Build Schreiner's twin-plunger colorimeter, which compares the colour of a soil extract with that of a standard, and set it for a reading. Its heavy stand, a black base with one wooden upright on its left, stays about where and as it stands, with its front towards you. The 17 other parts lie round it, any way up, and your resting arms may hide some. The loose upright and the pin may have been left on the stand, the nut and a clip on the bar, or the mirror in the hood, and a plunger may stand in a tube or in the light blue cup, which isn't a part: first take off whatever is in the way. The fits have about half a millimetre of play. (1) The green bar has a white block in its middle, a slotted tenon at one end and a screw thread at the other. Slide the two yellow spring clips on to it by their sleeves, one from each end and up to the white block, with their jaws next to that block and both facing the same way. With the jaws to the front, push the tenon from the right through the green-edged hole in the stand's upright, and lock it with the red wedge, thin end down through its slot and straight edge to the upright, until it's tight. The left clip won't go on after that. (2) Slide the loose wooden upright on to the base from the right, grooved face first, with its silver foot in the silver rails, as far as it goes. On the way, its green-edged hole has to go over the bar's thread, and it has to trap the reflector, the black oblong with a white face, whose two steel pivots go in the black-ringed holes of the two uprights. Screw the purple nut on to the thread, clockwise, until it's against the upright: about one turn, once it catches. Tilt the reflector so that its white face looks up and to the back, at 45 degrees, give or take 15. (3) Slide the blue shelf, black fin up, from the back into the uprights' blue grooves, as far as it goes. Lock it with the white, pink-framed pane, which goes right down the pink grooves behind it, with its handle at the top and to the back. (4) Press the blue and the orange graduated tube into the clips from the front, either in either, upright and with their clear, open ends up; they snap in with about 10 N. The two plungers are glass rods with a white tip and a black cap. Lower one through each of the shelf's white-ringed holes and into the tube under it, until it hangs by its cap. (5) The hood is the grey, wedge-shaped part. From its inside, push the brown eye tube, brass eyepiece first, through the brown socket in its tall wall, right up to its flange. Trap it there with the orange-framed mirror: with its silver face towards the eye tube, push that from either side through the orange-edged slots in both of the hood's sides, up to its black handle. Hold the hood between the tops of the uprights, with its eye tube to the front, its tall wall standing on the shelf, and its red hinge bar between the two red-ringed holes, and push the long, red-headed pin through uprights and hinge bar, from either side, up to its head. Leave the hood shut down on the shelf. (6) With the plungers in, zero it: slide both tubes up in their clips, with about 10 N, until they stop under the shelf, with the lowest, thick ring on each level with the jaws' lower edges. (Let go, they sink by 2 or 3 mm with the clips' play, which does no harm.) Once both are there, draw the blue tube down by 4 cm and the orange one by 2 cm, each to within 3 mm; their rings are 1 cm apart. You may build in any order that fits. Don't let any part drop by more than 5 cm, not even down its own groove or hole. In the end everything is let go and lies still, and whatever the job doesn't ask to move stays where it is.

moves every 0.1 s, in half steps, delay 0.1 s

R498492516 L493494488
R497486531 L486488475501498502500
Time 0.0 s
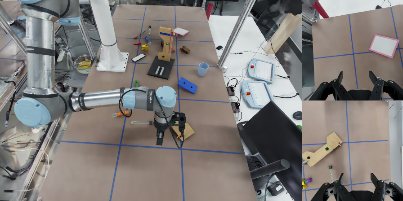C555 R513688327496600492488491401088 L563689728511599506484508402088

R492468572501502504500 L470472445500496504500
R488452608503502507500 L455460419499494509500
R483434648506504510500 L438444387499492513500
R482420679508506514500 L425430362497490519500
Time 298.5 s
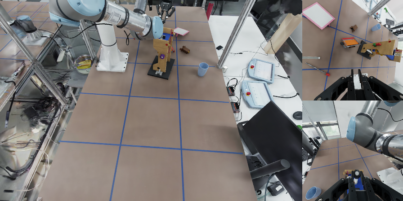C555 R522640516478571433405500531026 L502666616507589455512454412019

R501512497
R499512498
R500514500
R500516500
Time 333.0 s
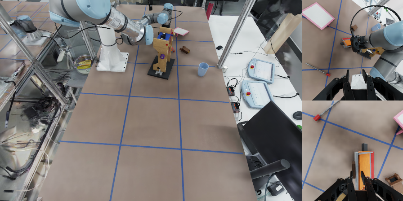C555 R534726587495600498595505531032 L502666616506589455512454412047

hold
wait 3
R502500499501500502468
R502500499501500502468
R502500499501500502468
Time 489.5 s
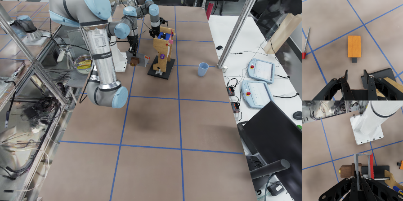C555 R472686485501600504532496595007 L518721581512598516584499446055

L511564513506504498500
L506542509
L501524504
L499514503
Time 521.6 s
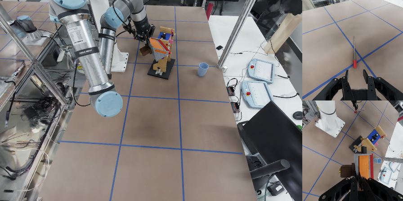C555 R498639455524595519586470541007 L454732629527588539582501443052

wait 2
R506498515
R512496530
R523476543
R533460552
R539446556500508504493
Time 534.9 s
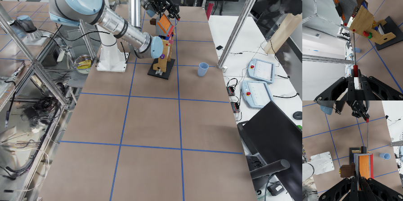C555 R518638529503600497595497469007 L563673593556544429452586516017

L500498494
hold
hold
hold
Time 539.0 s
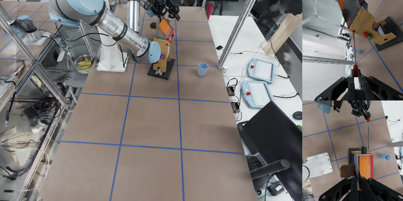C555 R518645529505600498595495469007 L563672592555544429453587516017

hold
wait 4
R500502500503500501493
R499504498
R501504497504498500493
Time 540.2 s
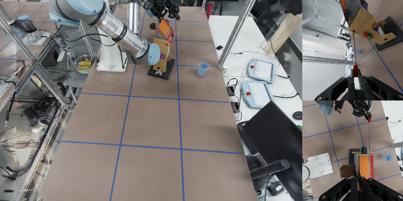C555 R517646529505600501595496469007 L563672592555544429453587516017

R502504495
R502504495506500500493
R502504495
R502504495
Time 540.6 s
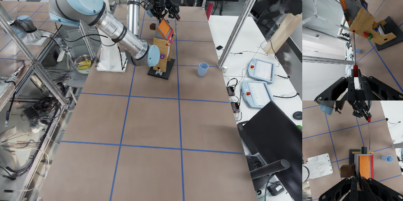C555 R517647528505600504595496470007 L563672592555544429453587516017

R503504497504498499493
R503506497
R503506497
R501506497
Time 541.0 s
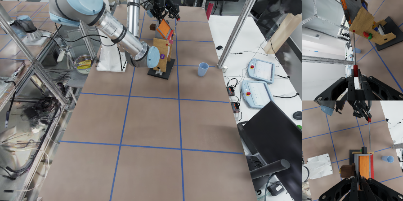C555 R517647528505600505595497470007 L563672592555544429453587516017

R501506497
R501506497502500499493
R502506499
R502508499
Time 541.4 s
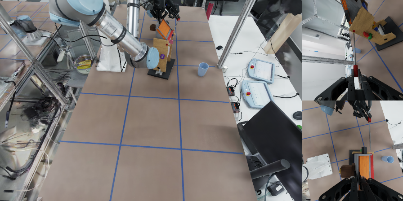C555 R517648528505600506595497470007 L563672592555544429453587516017

R500508500
R500508500
R500508500
R500508500
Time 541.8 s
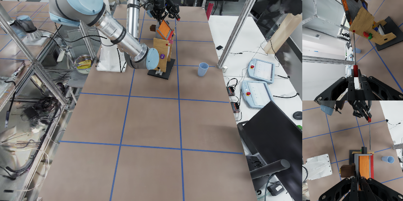C555 R517649528505600506595497470007 L563672592555544429453587516017

R500508500
R500508500
R502506499
R502506499
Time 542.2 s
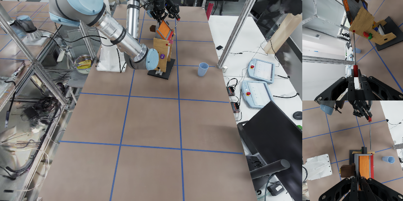C555 R517650528505600507595497470007 L563672592555544429453587516017

R503506501
R503506501
R501508502
R500508500
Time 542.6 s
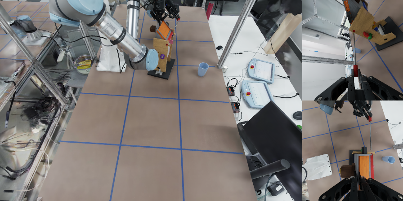C555 R517651528505600507595497470007 L563672592555544429453587516017

R500510500
R502510499
R502508499
R502506499
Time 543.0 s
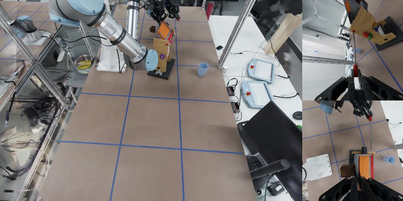C555 R517652528505600507595497470007 L563672592555544429453587516017

R502504499
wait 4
R503500501
R503498503500498500493
R500500500500500500493
hold
R499498498
R499496498
R497496497
R496494495
R496494495
R497494497
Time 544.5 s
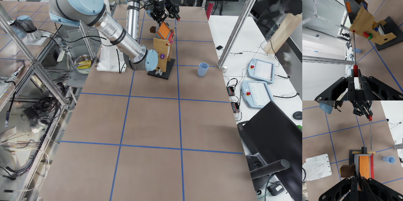C555 R517652528506600506595497470007 L563672592555544429453587516017

R499496498
R499496498
R499496498
R502498499
R503498501
R503500503
R503500503
R503500503
R503502503
R503500503
R501500504
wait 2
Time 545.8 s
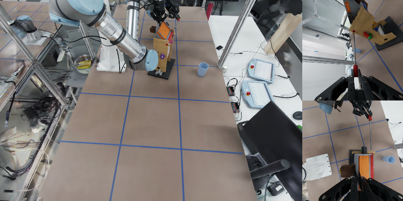C555 R517652527505600506595497470007 L563672592555544429453587516017

hold
hold
hold
hold
R498502501
R498504501
R498504501
R498504501
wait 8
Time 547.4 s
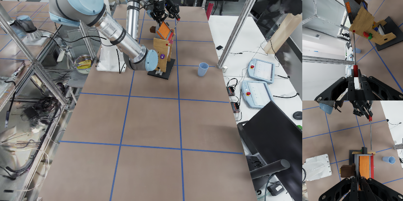C555 R517652528506600507595497470007 L563672592555544429453587516017

L497500499
hold
L496500495
L494500496
L493500494
L493500494
L493500494
L495502493
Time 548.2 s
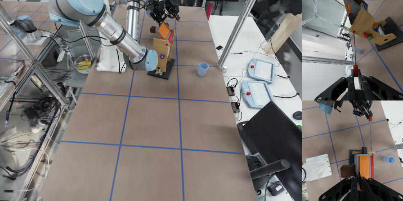C555 R517652528506600507595497470007 L563672591555543429453587516017

L495502493
L497502493
L497502493
L497500493
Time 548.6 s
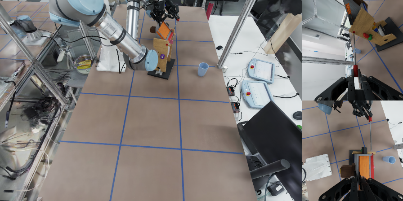C555 R517652528506600506595497470007 L562672590555544429453587516017

L496500491
L496500491
L496500491
L496500491
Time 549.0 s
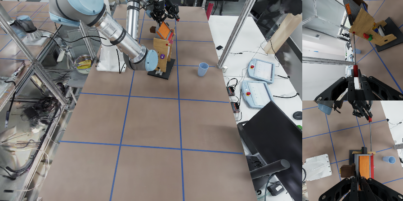C555 R517652528506600506595497470007 L562672590555544429453587516017

L496500491
L496500491
L496500489
L496500491
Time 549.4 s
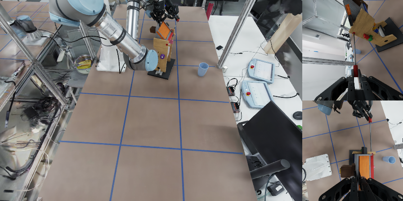C555 R517652528506600506595497470007 L562672589555544429453587516017

L496500491
L496500491
L496500491
L496500491
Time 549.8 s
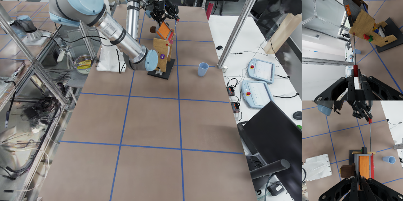C555 R517652528506600507595497470007 L561672588555544429453587516017

L496500491
L496500491
L496500491
L496500491
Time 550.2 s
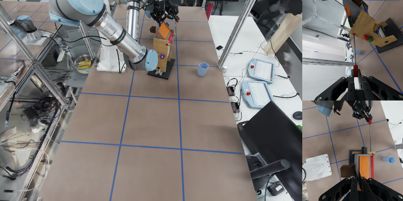C555 R517652528506600507595497470007 L561672587555544429453587516017

L496500491
L496500491
L498502490
L498502490
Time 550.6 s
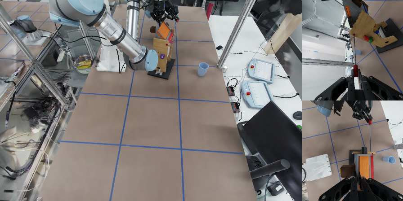C555 R517652528506600507595497470007 L561672586556544429453587516017

L496502491
L496502491
L496500491
L496500489
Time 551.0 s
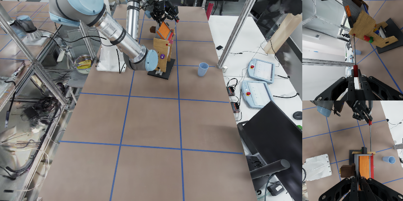C555 R517652528506600507595497470007 L561672585556544429453587516017

L496500489
L496500491
L497500493
L498500494
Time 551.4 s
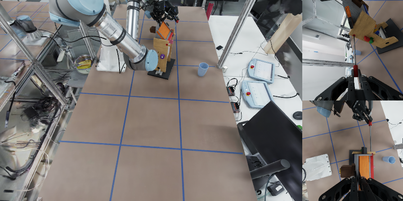C555 R517652528506600507595497470007 L560672584556544429453587516017

L499500496
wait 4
L498500494
L496500489
L493500481
L491500478
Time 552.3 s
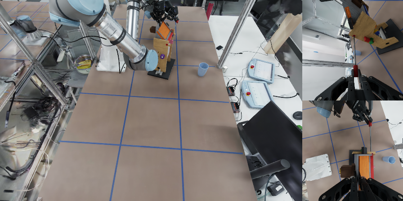C555 R517652528506600507595497470007 L560672583555544429453587516017

L490500474
L491500471
L491500471
L490500469
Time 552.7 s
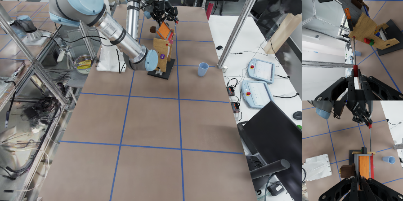C555 R517652528506600507595497470007 L559672580556544429453587517017

L490498469
L488498470
L489498472
L489498472
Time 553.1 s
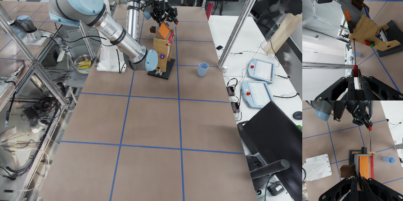C555 R517652528506600507595497470007 L558672577556544429453587517017

L491498478
L493498483
L496498489
L497498493
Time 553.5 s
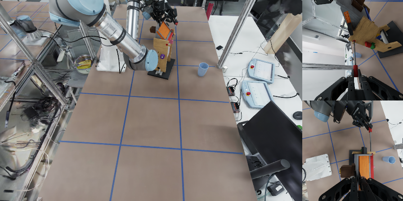C555 R517652528506600507595497470007 L557672575556544429453587517017

L499498496
L499498496
hold
hold
R500500500500500500522
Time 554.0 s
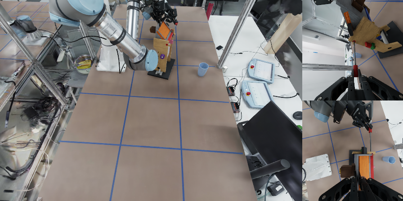C555 R517652528506600507595497470007 L557672574556544429453587517017

R500500500500500500522
R500500500500500500522
R500500500500500500522
R500500500500500500511
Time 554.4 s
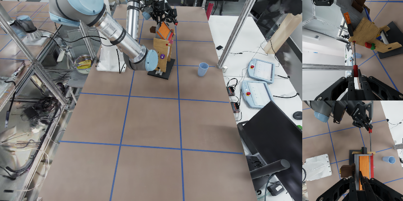C555 R517652528506600507595497470024 L557672574555544429453587517017

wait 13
L498500494
L496500489
L495500481
L492500475
L488502470
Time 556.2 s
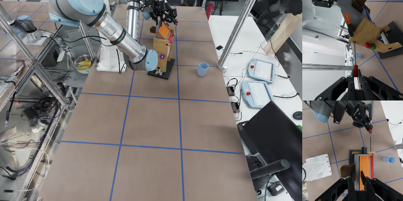C555 R517652528506600507595497470029 L556672573556544429453587516017

L488502468
L487502466
L487502466
L487500466
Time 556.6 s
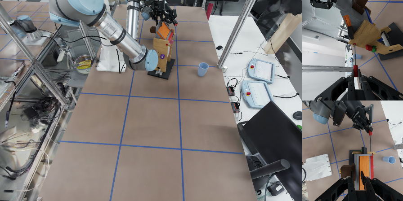C555 R517652528506600507595497470029 L555672570556544429453587516017

L489500468
L489500468
L489500466
L487500466
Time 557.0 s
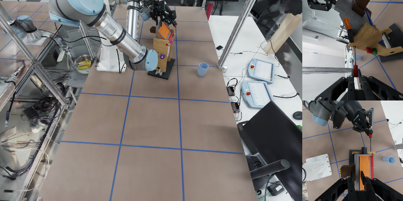C555 R517652528506600507595497470029 L554672566556544429453587516017

L487500466
L487500466
L487502466
L487502466
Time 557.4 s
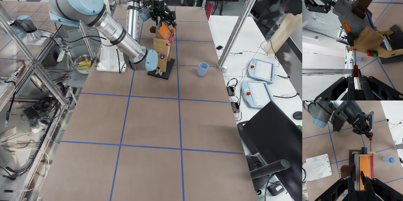C555 R517652528506600507595497470029 L553672562556544429453587516017

L487502466
L487502466
L487500466
L487500466
